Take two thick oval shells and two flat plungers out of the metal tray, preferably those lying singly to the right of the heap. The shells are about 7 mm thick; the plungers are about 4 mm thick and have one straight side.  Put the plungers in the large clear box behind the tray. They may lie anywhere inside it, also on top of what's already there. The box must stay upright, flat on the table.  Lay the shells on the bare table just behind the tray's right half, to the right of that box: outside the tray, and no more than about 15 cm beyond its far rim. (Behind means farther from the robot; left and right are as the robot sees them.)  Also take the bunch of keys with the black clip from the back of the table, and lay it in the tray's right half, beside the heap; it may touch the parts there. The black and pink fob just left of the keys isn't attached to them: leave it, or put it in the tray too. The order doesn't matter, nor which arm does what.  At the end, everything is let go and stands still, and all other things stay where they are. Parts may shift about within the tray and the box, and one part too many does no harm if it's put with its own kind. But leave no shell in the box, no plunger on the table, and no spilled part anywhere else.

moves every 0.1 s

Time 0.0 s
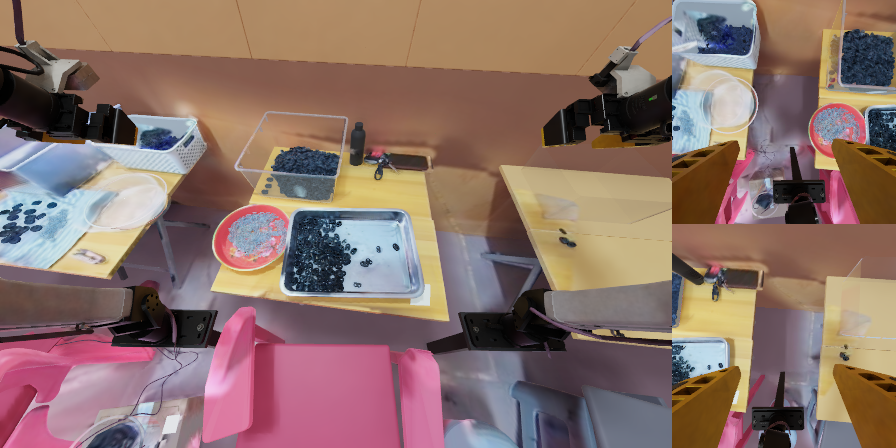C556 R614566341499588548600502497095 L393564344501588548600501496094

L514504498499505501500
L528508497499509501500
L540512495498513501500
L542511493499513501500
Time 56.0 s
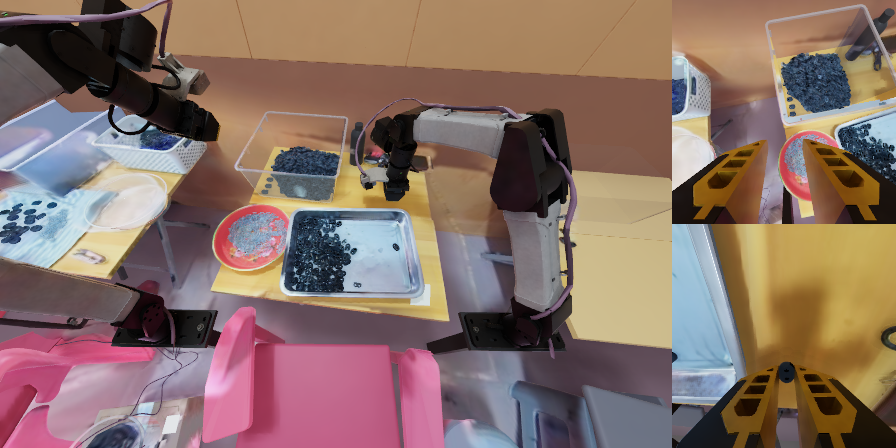C556 R544633364500600499503501600014 L429574364518581556595500470035

R507514507
R507512505
R507511503
R506511503
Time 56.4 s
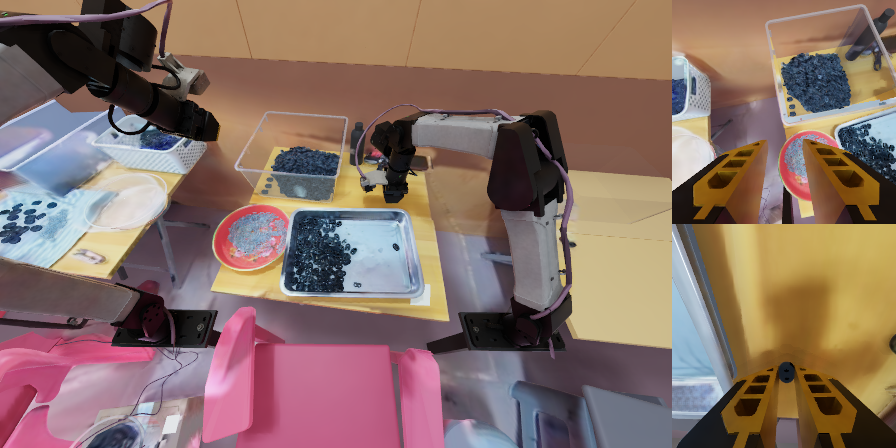C556 R544636365500600499503501600014 L429574364518581556595500470035

R506511503
R507511503
R507508502
R507505502499499500514
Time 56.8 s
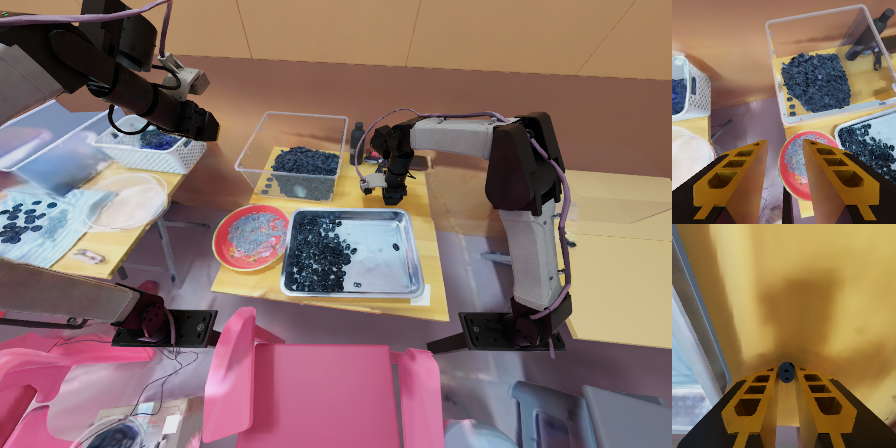C556 R544639366500600499502501600016 L429574364518581556595500470035

R507503502499499500513
R507502501499499499508
R507502501
R506502500
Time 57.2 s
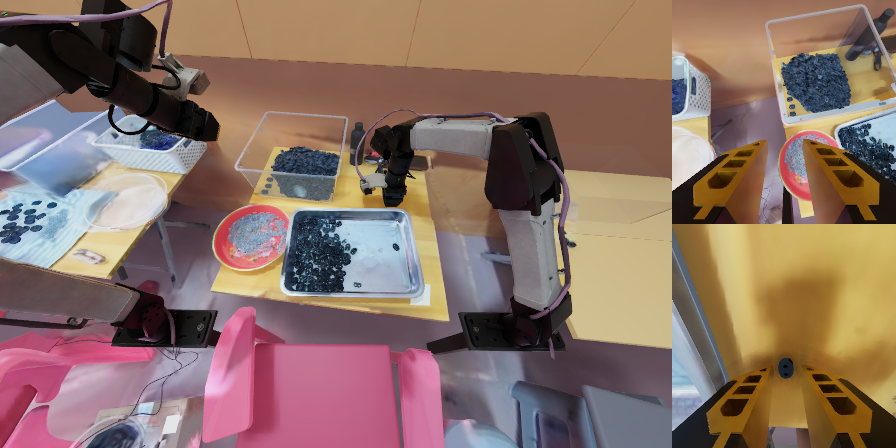C556 R545639366500600499502501600027 L429574364518581556595500470035

R506501501
R506500501
R506500501
R506500501
R506500501
R506500501
R505500500
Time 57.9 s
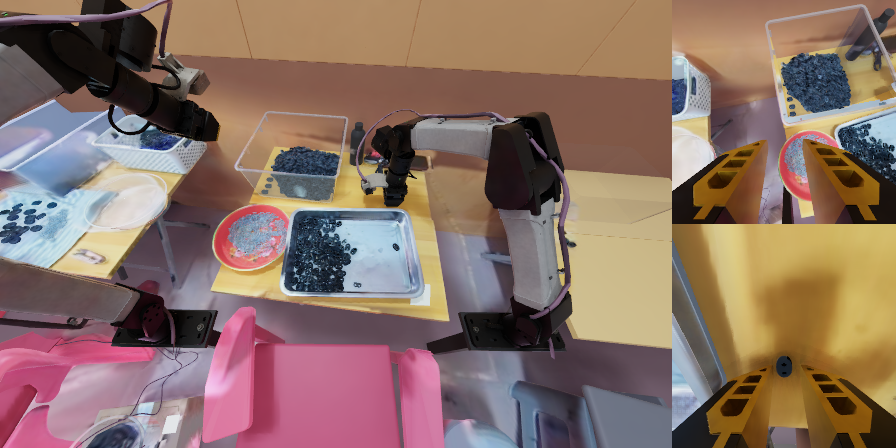C556 R546640366500600499502501600027 L429574364518581556595500470035

R503500499
R501500498
R501500498
R501500498
R501500498
R501500498
R501500498
hold
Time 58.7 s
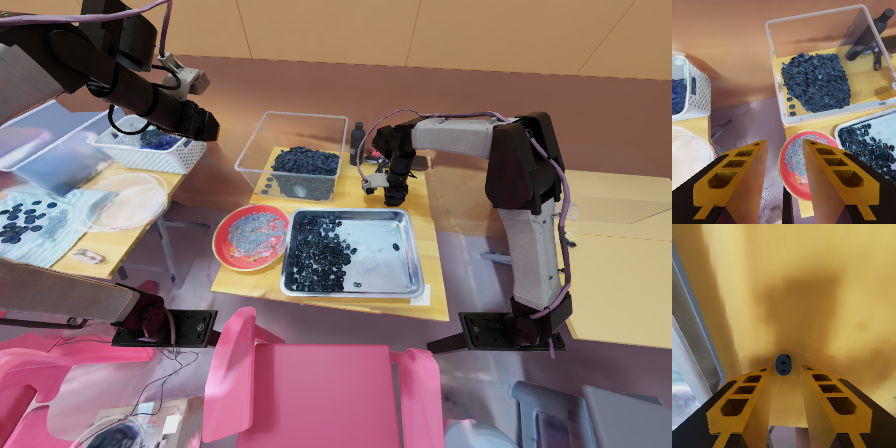C556 R546640366500600499502501600027 L429574364518581556595500470035

hold
hold
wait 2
R500487497
R499474494
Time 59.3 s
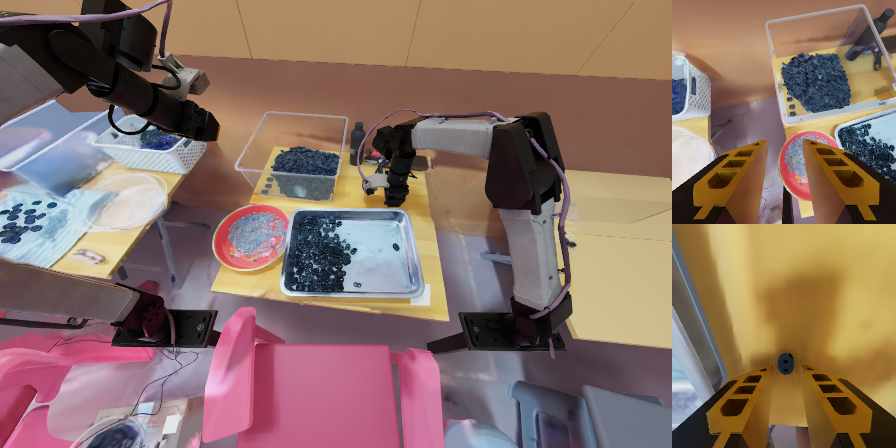C556 R547640365501600497502503600027 L429574364518581556595500470035

R499457486501496497500
R497440482504493496500
R494438473506490496509
R493442465506489496509
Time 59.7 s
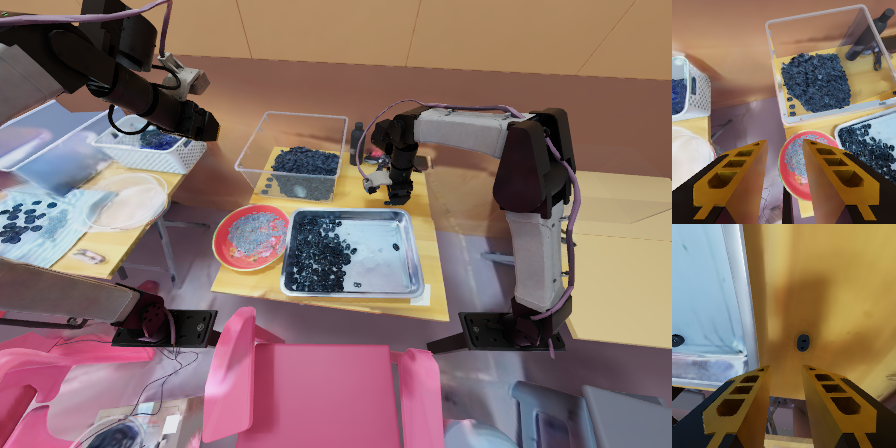C556 R546629359506600497496503600033 L429574364518581556595500470035

R495454462505490496505
R499471458503491494509
R501483456502492494509
R500486456503492494505
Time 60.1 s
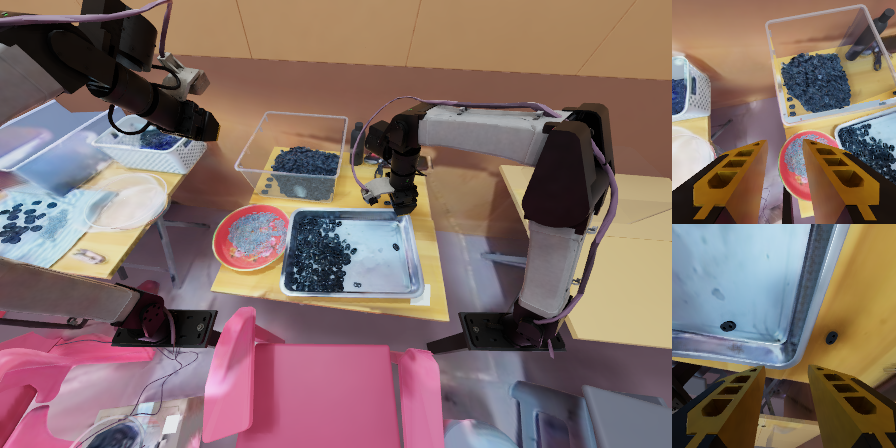C556 R545623345513599498484504599043 L429574364518581556595500470035

R498489458504493495505
R496491460506493496505
R496494462506494497500
R495501471506495498500
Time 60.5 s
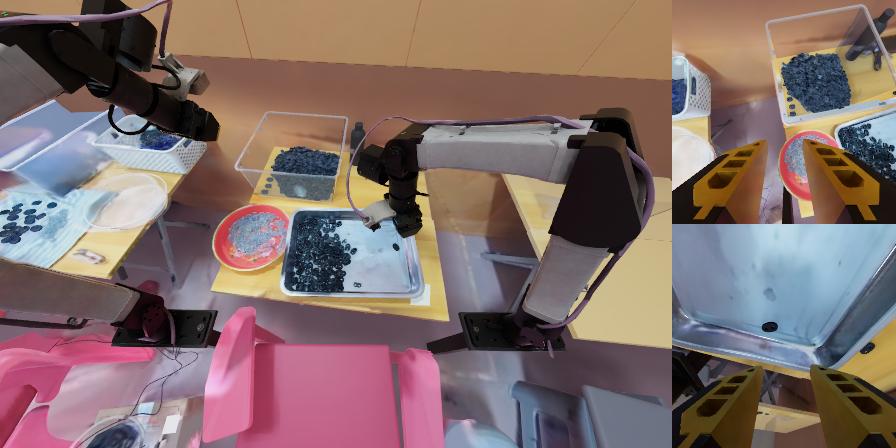C556 R545623330522598499474507596048 L429574364518581556595500470035

R494506482507496500500
R495508490507498501500
R495507494506498502500
R493501498506499503500
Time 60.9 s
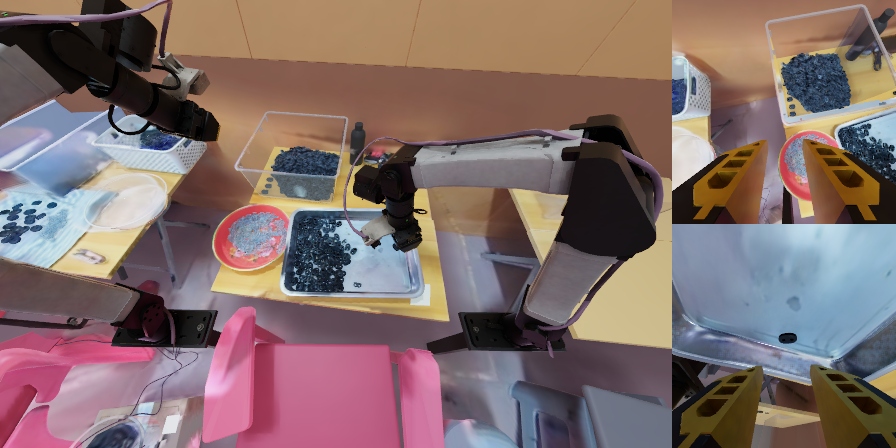C556 R545629325526597501470507595048 L429574364518581556595500470035

R492499500506499504500
R493499500506500504500
R494500500505500503500
R494500500505500503500
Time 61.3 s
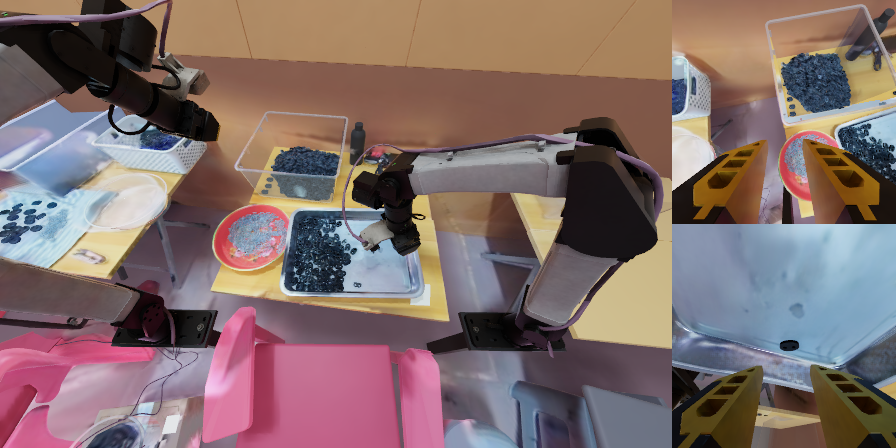C556 R545631324525597503469506595048 L429574364518581556595500470035

R494500501504500503500
R495502500504500503500
R495500500504500503500
R496498501503500502500
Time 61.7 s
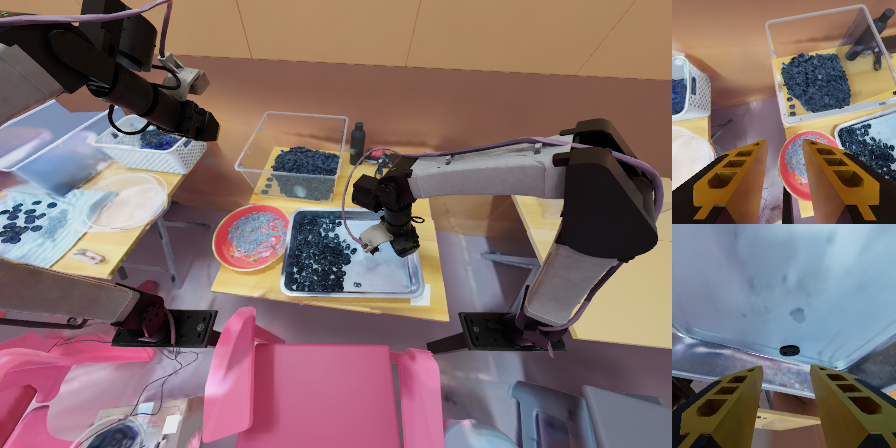C556 R545633324525597503469505595048 L429574364518581556595500470035

R495496501503500502500
R495495501503500502500
R495495501503500502500
R495495501503500502500
R495495501503500502500
R496495502503501502500
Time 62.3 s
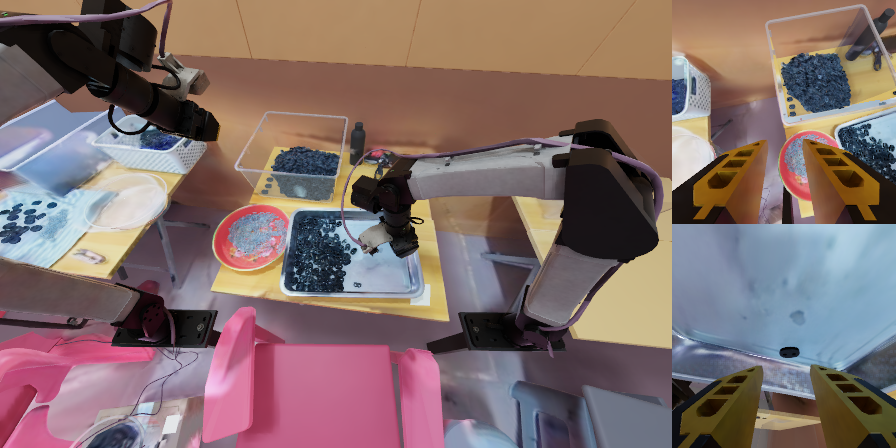C556 R544633324525597504469504595048 L429574364518581556595500470035

R497495502502501502500
R498495502
R498495502
R498495502
R498495502
R498495502
R498495502
R498495502
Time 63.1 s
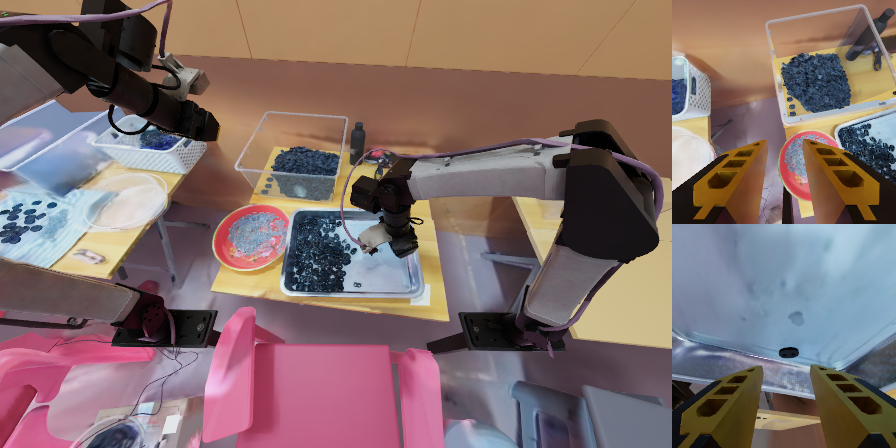C556 R544633324525597505469503595048 L429574364518581556595500470035

R498496502
R498496501
R499498501
R499499501
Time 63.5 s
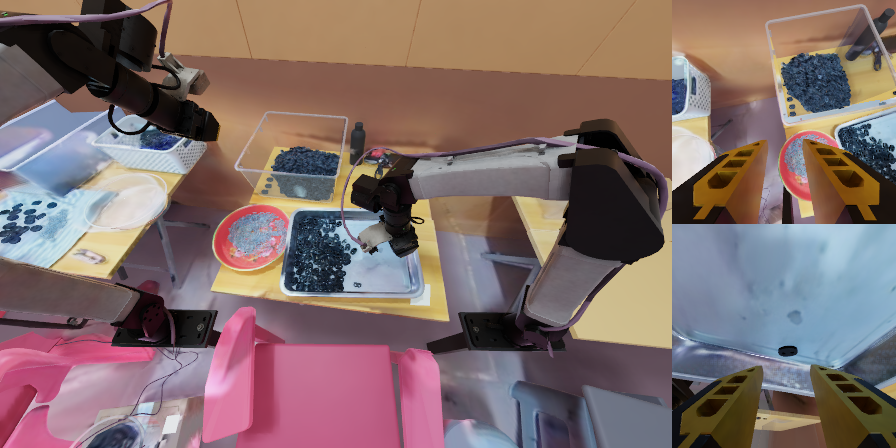C556 R544632324524597506469502595048 L429574364518581556595500470035

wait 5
R501501502
R502504503
R503504503
R504507502
R507509502
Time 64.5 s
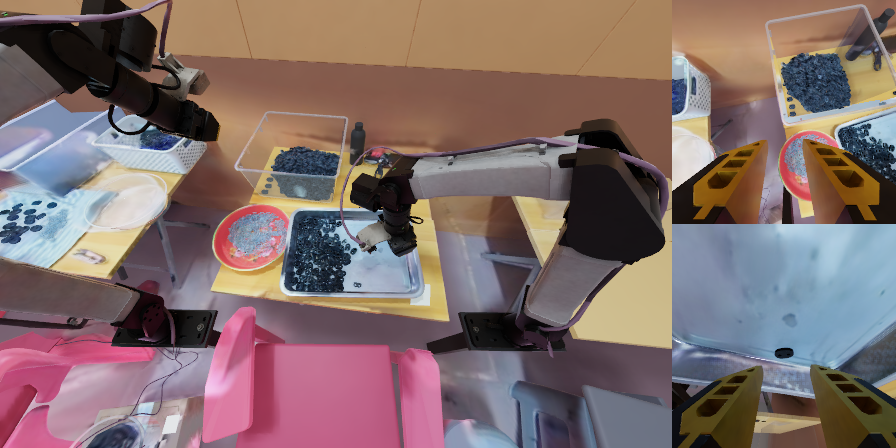C556 R543633325522597507469500595048 L429574364518581556595500470035

R508509501
R510511501
R510512501
R509511501
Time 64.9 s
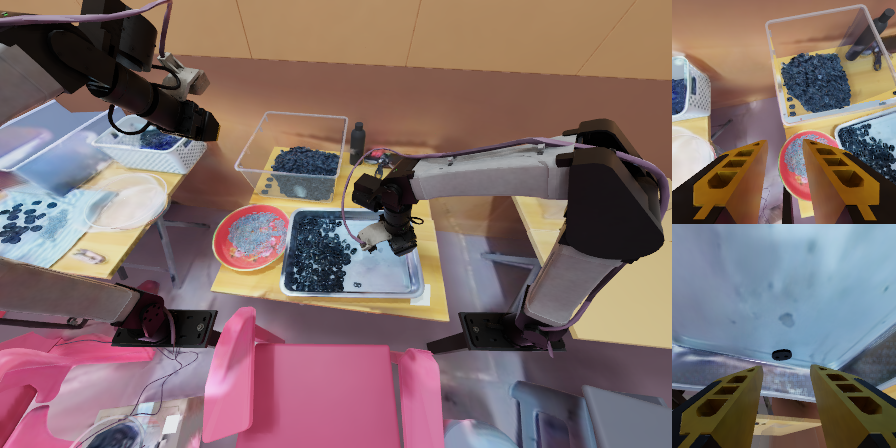C556 R544634326522597507470500595048 L429574364518581556595500470035

R509512500
R508513500499498498500
R509513499498498498500
R508514499498498497500
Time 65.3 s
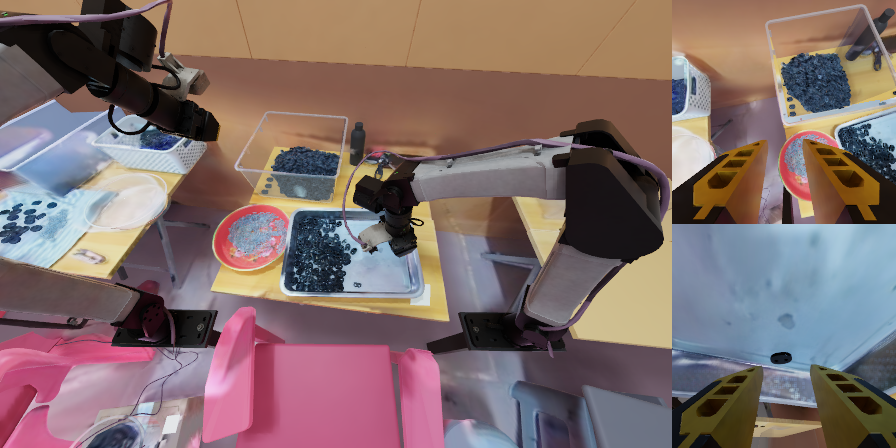C556 R544636326521597508470499595048 L429574364518581556595500470035

R507515499498499498500
R507514498498499497500
R508516497498499497500
R508516498498499496500
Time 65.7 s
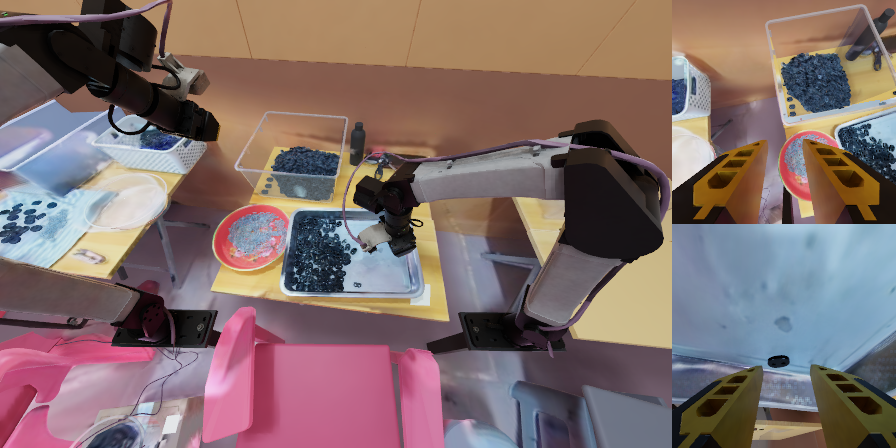C556 R544637326520598509470498595048 L429574364518581556595500470035

R509518497497499496500
R509519497497499496500
R509521496497499496500
R509522496496499495500
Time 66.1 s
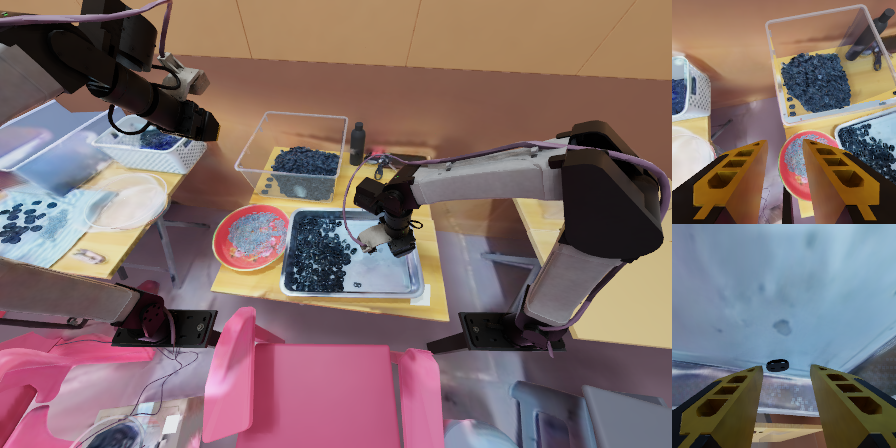C556 R544638327519598509470497595048 L429574364518581556595500470035

R509522496496499495500
R509522496496499495500
R510522496496499495500
R510522496496499495500
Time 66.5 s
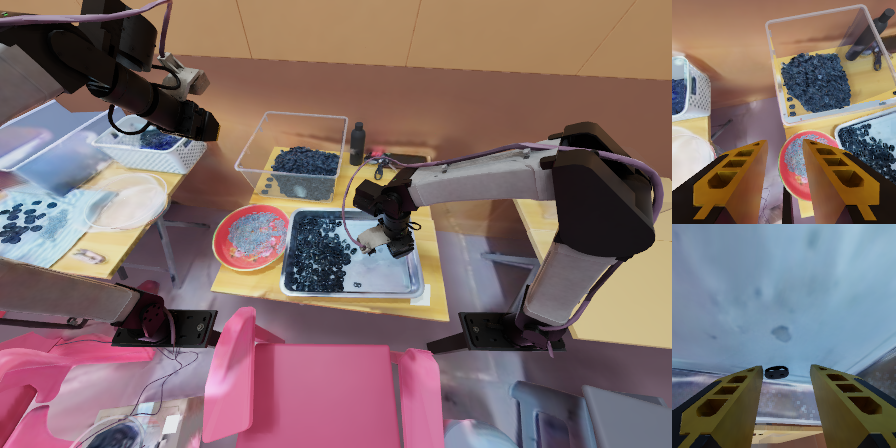C556 R543640327519598509470497595048 L429574364518581556595500470035

R500500500500500500500
hold
R500500500
hold
R501502500500500500495
R501503500500500500495
R501503501500500500495
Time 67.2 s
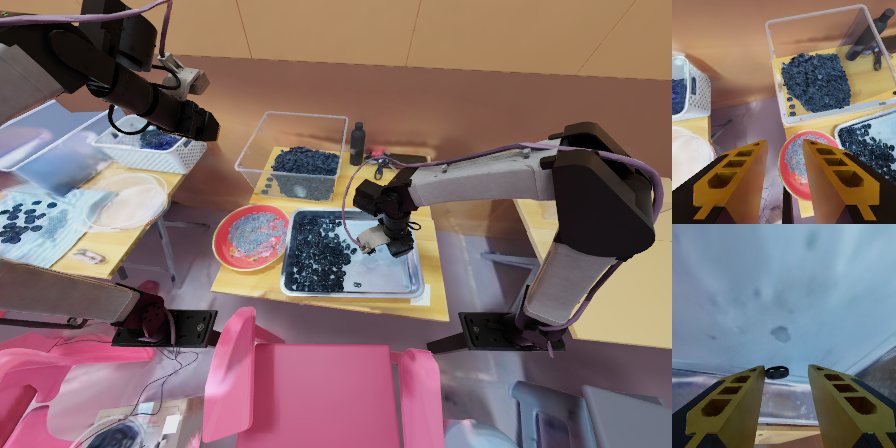C556 R543640327519598510470497595043 L429574364518581556595500470035

R502503500500500500495
R502503500500500499495
R502503499499500499495
R503503499499500499495
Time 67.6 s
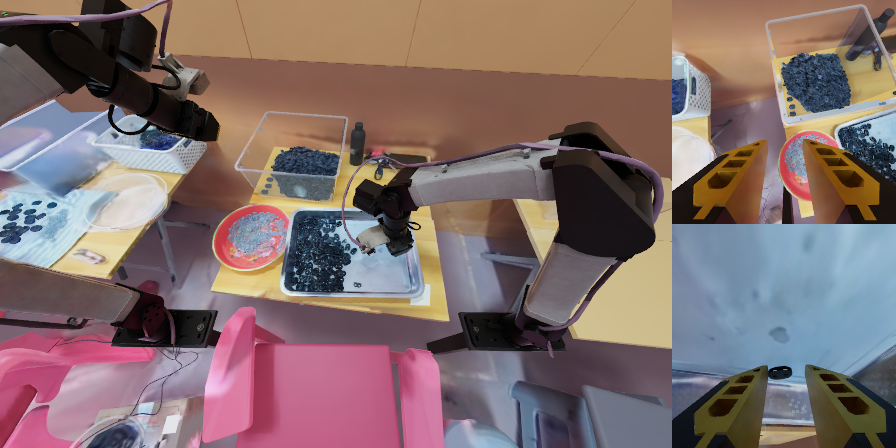C556 R543640327519598510470496595036 L429574364518581556595500470035

R503503500499500499495
R503503499499500499495
R502503499499500499495
R502503499499500499495
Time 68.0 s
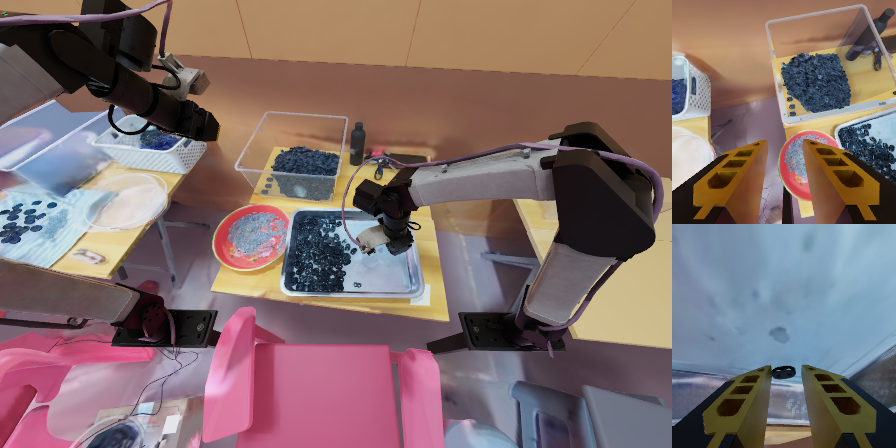C556 R543640327519598510470496595029 L429574364518581556595500470035

R502503499499500499495
R502503499499500499495
R502503499499500499495
R502503499499500499495
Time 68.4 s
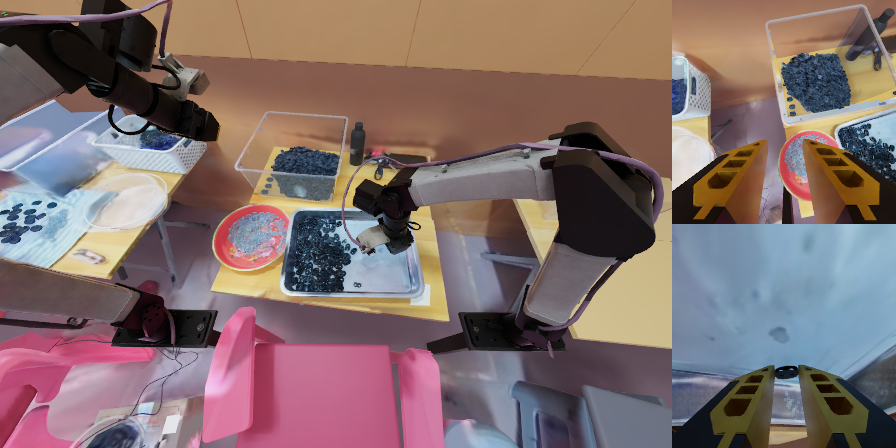C556 R543640327519598510470496595023 L429574364518581556595500470035

R502503499499500499495
R502503499499500499495
R502503499499500499495
R502503499499500499508
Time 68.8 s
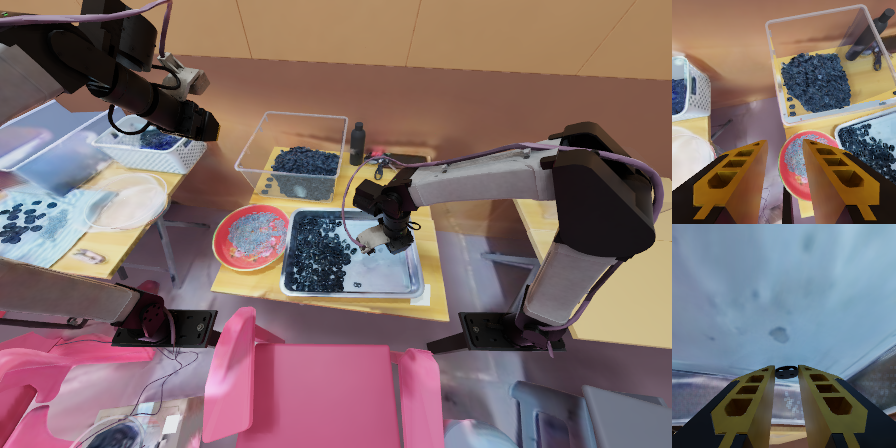C556 R543640327519598510470496595023 L429574364518581556595500470035

R502503499
R502503499
R502503499
R502502499
R502502499
R502503499
R502502499
R502502499
R501489502499500499505
R500475505
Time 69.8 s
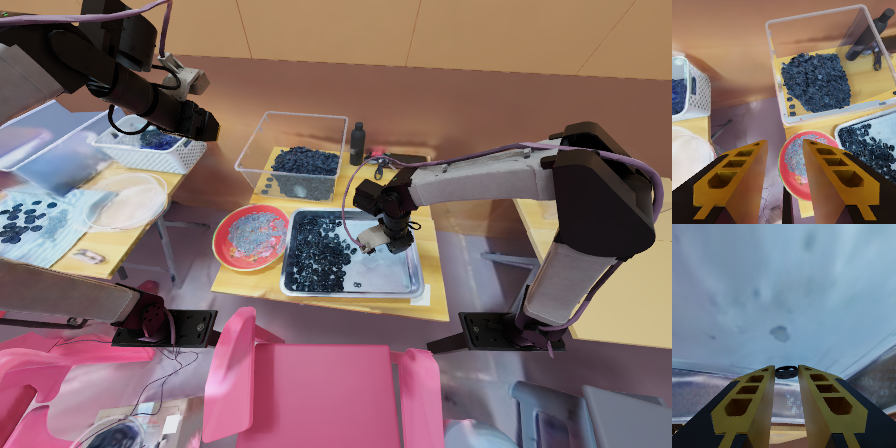C556 R543638327519598509470497595023 L429574364518581556595500470035

R499468508500508501500
R499466509501515503500
R502469508500521504500
R502470509500525505500
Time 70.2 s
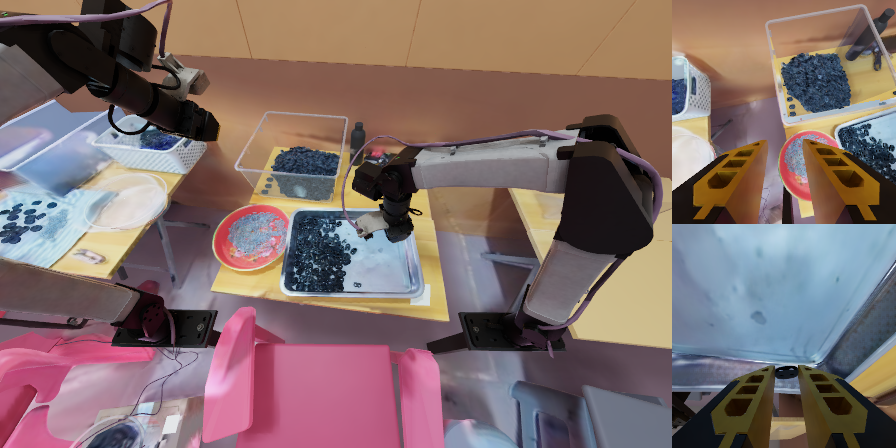C556 R542630332518598509483494598023 L429574364518581556595500470035

R500471512500527506500
R498474514500528506500
R497480517500528506500
R497488518499528505500
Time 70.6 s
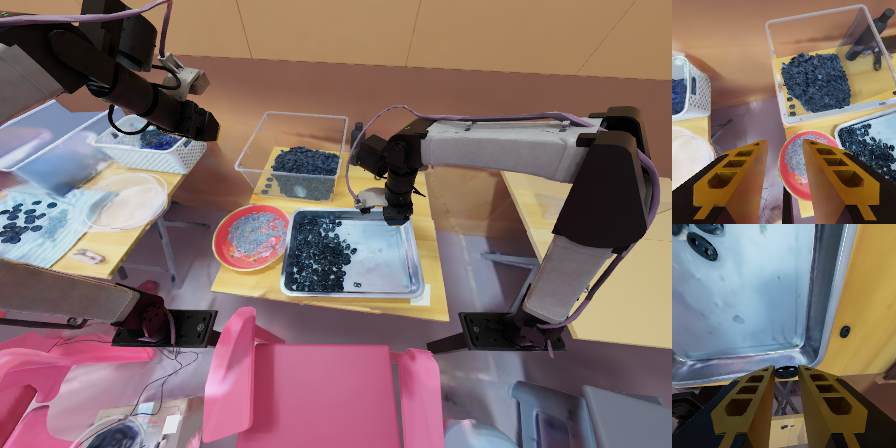C556 R541621339512599508510491599023 L429574364518581556595500470035

R497496519498527505500
R496498520498527505500
R495499522499527506500
R494500523499528506500
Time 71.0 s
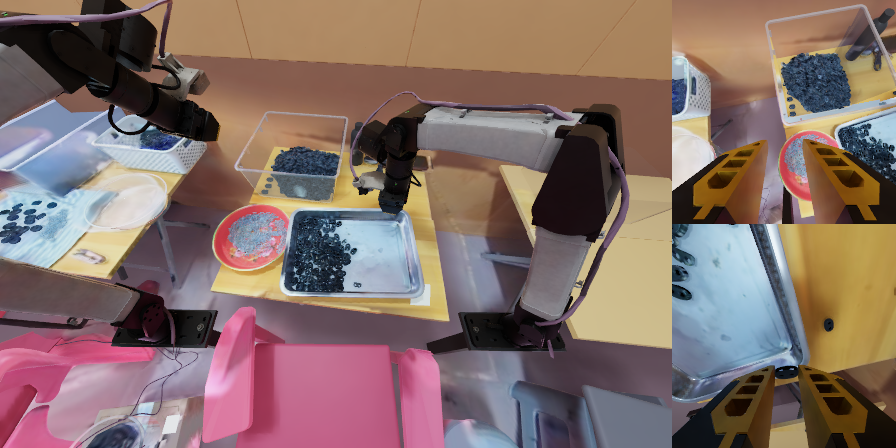C556 R540620347509599506536491593023 L429574364518581556595500470035

R493501523499528506500
R493502524499528506500
R493502524500528506500
R493502524500528506500
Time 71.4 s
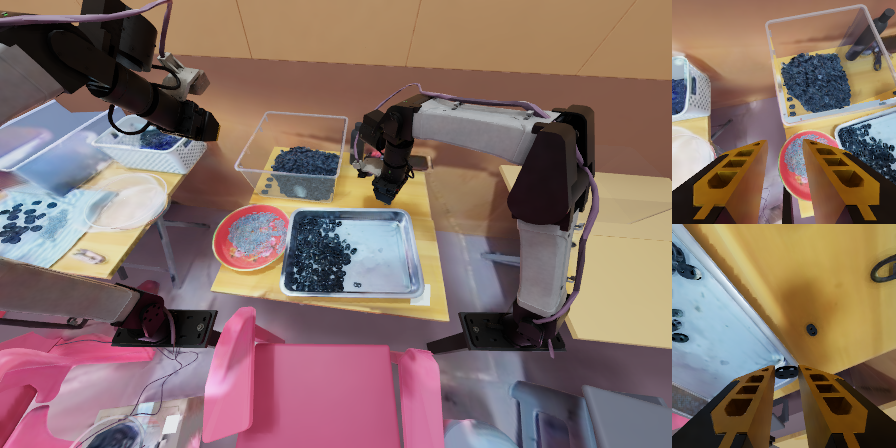C556 R538620355505600505560493580023 L429574364518581556595500470035

R493505524500528507500
R492507525500528507500
R493512524500528507500
R492514524500528507500
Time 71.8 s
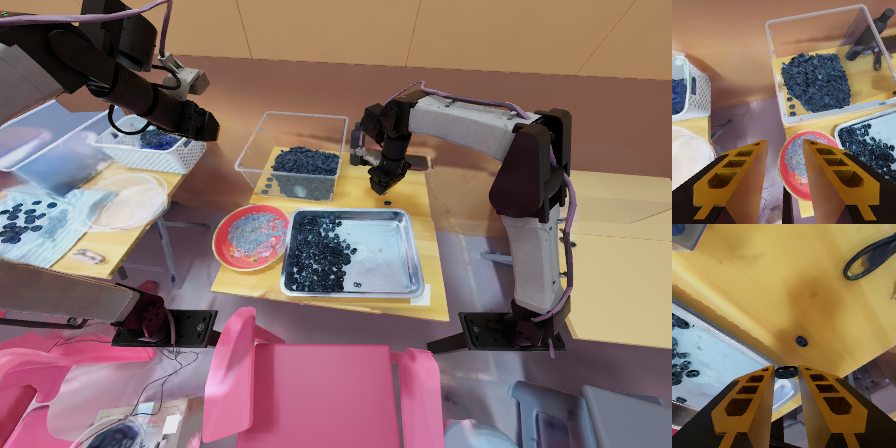C556 R537622363501600505579496561023 L429574364518581556595500470035

R492518522501528507500
R491521522502528508500
R491524519502523507500
R492526517502517506500
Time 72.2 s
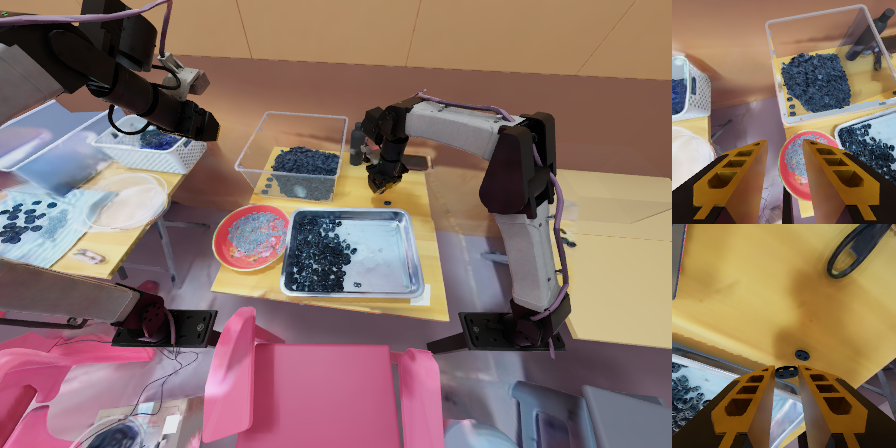C556 R536628368497600506592500540023 L429574364518581556595500470035

R494528513501511504500
R495527509501508503500
R496523508501505502500
R496519507501504502500
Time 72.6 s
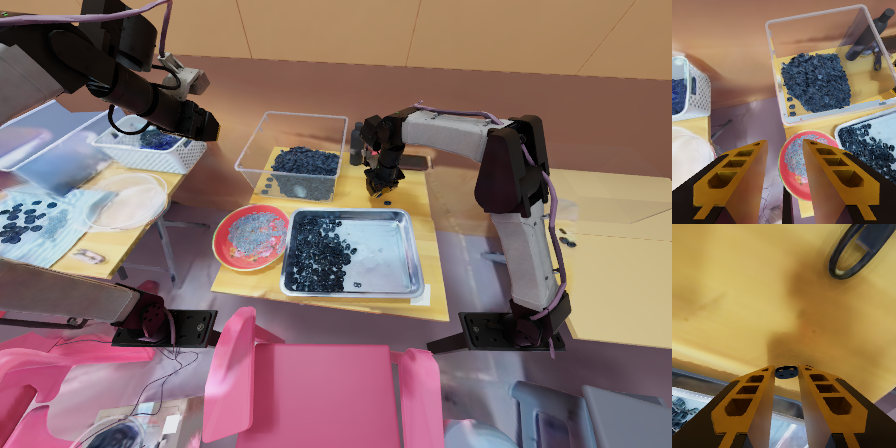C556 R536634370496600506594501534023 L429574364518581556595500470035

R496517506501502502500
R498517505
R499517504
R498518504
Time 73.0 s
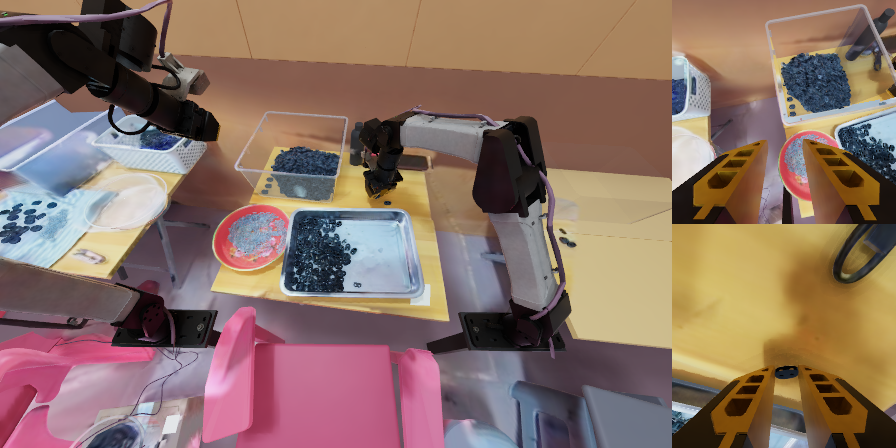C556 R535636370496600507594502533023 L429574364518581556595500470035

R498516503
R499513503500501501514
R499511502500501501513
R499509502500501501509
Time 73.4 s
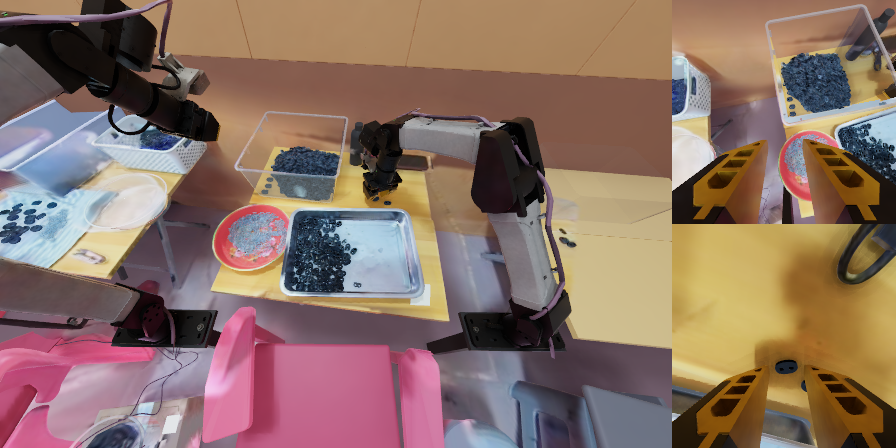C556 R535638371495600507594502533035 L429574364518581556595500470035

R499509502
R499508502
R499508502
R500508502
R499508502
R499508502
R499508502
R499508502
R499508502
R500507501
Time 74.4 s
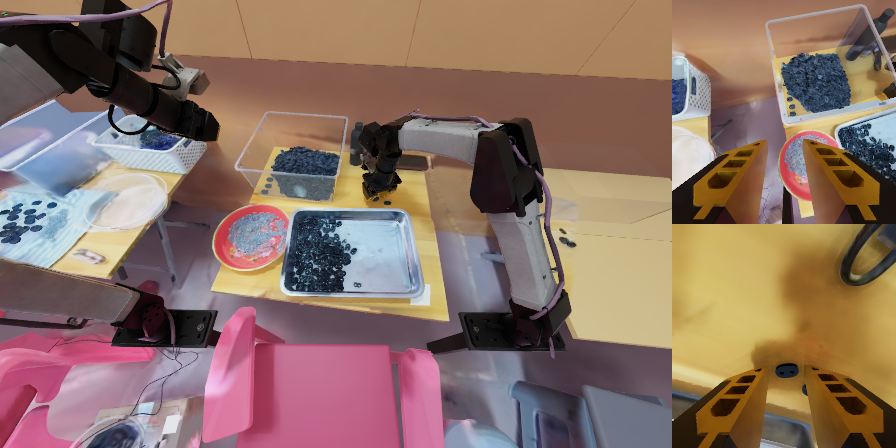C556 R535639371495600507595502533035 L429574364518581556595500470035

R500505501
hold
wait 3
R500487501
R501474503500501500500
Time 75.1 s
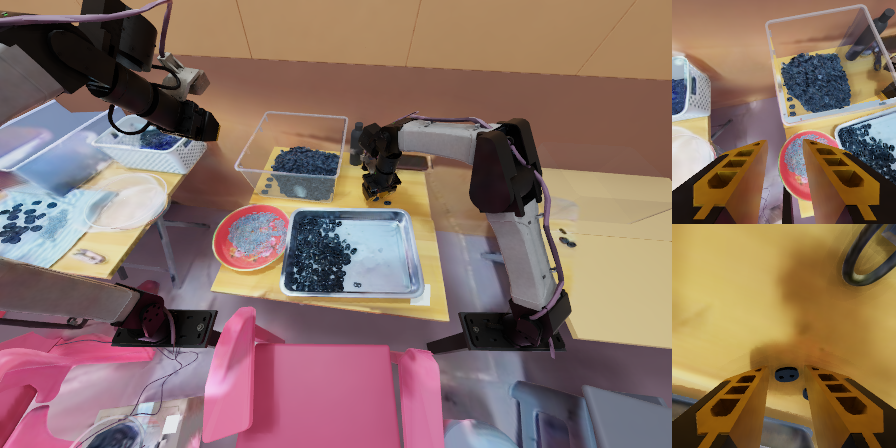C556 R535639371495600507595503532035 L429574364518581556595500470035

R501463507505508501500
R502458509510514501500
R505458510512518501500
R506450516516521502500
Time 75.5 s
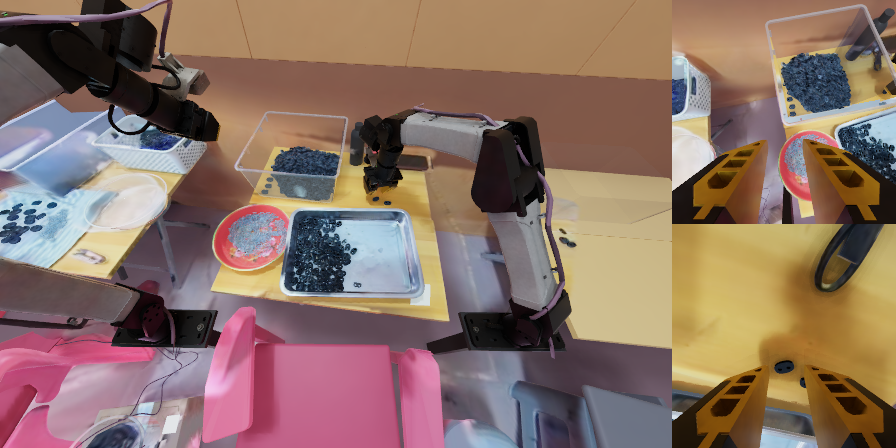C556 R535634374496599512598502520035 L429574364518581556595500470035

R507449525519522503508
R508454531520522503508
R509466537521523503509
R510474541521523503506
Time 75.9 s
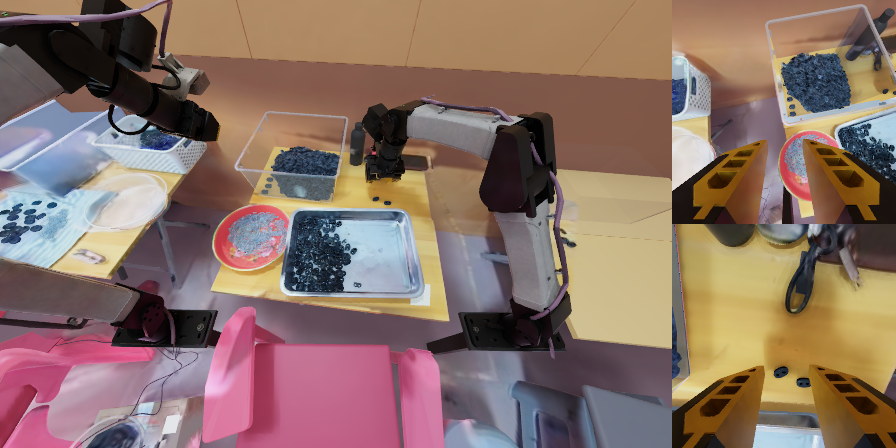C556 R538628380499597525600501500046 L429574364518581556595500470035

R509480542520520503506
R507486537517516502500
R505492532514512501500
R503496527511509500500
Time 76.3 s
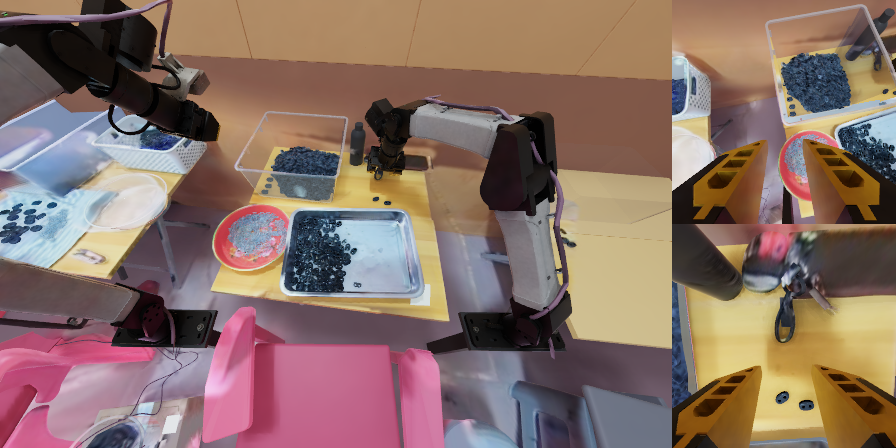C556 R540627389502593536599503485050 L429574364518581556595500470035

R502499522508506500500
R501497519507503500500
R501495517507502500500
R501494516507502500500
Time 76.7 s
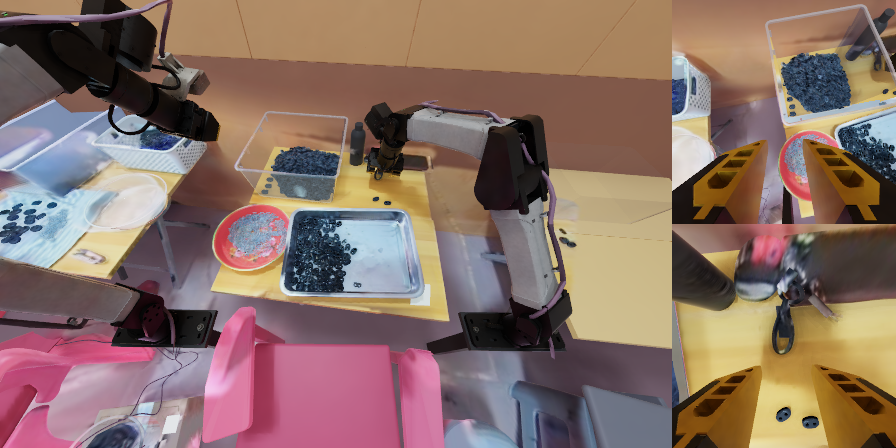C556 R541630391503593538598504482050 L429574364518581556595500470035

R500495516506501500500
R500497515506501499500
R500496514505501499500
R500493512505501499500
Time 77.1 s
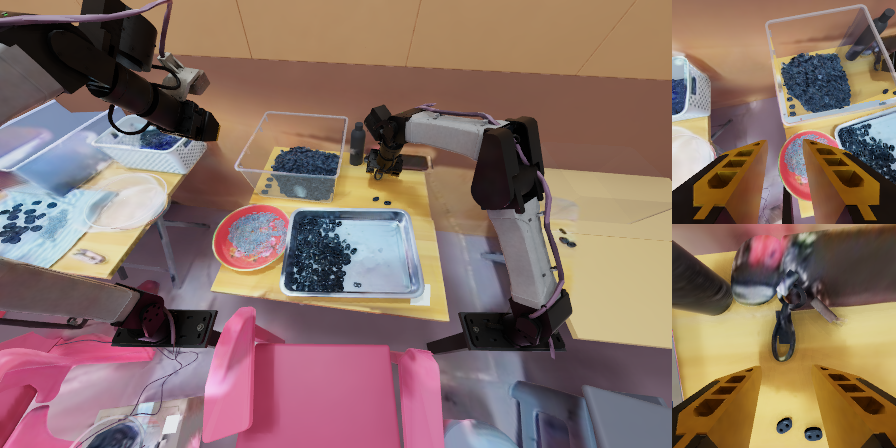C556 R541633393503592538598504482050 L429574364518581556595500470035

R500489511505500500500
R501488509505500500500
R500488509505500499500
R500488508505500499500
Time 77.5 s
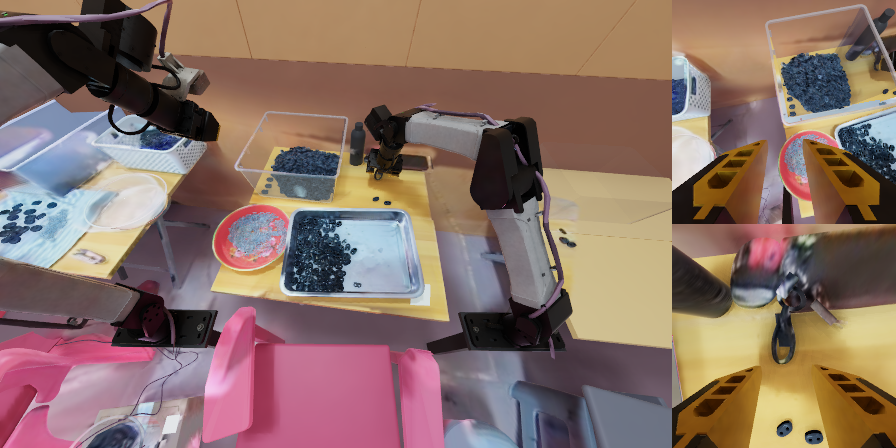C556 R541633393503592538598504482050 L429574364518581556595500470035

R499488508505500499500
R499488508505500499500
R499488508505500499500
R499488508505500499500
R499488508505500499500
R499490507505500500500
R499493505503500500500
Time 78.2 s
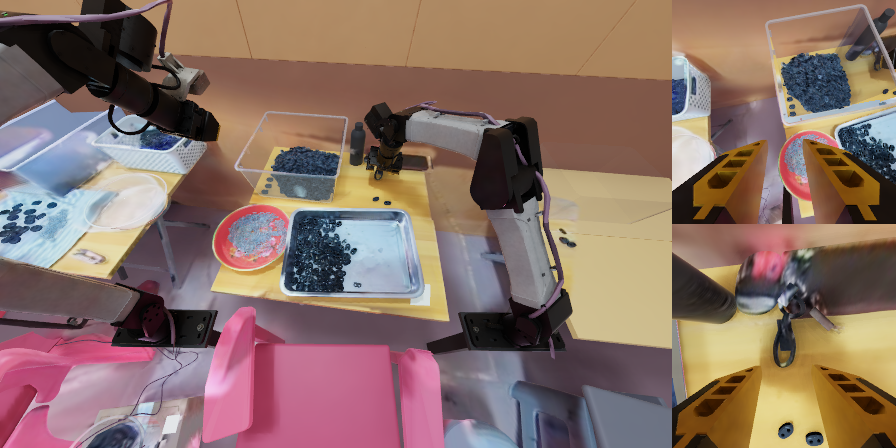C556 R541631395504591541598504481050 L429574364518581556595500470035

R499495502
R500495501
R500496501
R500496501
R500496501
R500496501
R500496500
R500496500
R500496500
R500496500
R499496500
R500496500
R500496500
R500498502
R500500505
R500501506
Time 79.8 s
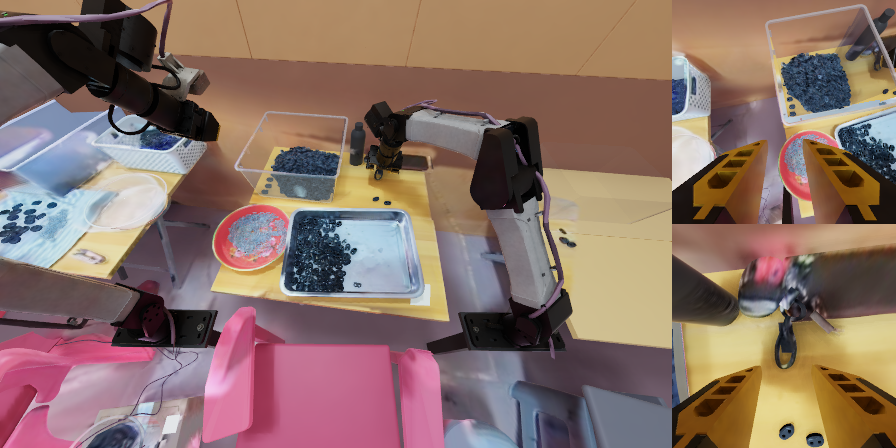C556 R541630396503591542598505481051 L429574364518581556595500470035

R501505507
R504512505499499499500
R504516504
R504517504
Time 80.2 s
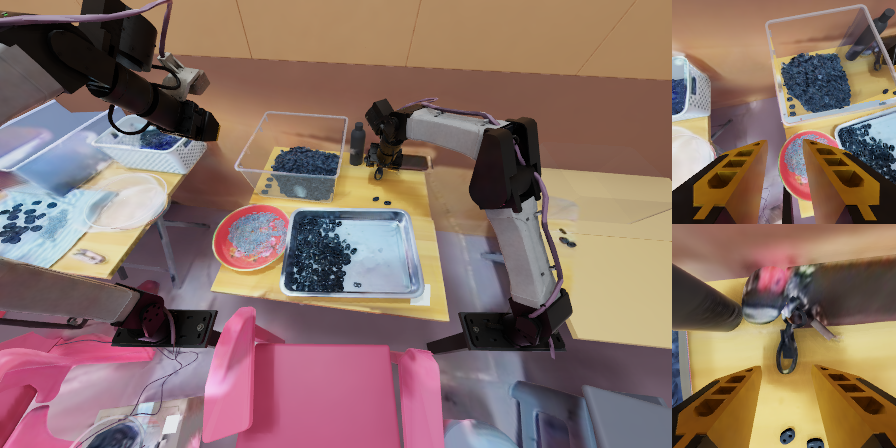C556 R541630398503590543598505482051 L429574364518581556595500470035

R502517505
R501516505
R501515505
R501515504
